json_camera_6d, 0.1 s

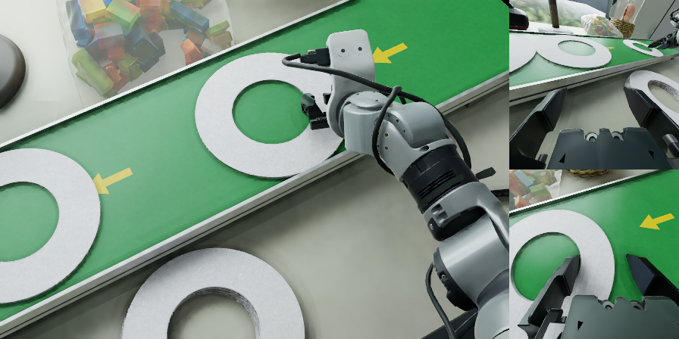R 103 -94 780, -12 -30 95, 99 -14 8, 66. L -239 193 608, 7 -68 73, 98 -8 -17, 83. Camera 673, 0 -51 -86
{"right": {"position": [0.103, -0.094, 0.780], "rotation": [-0.107, -0.945, -0.309, 0.987, -0.138, 0.078], "gripper": 0.066}, "left": {"position": [-0.239, 0.193, 0.608], "rotation": [-0.175, -0.726, -0.665, 0.982, -0.081, -0.170], "gripper": 0.083}}

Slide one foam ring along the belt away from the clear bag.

{"right": {"position": [0.132, -0.100, 0.782], "rotation": [-0.020, -0.952, -0.307, 0.999, -0.029, 0.024], "gripper": 0.067}, "left": {"position": [-0.239, 0.193, 0.608], "rotation": [-0.175, -0.725, -0.666, 0.982, -0.082, -0.170], "gripper": 0.083}}
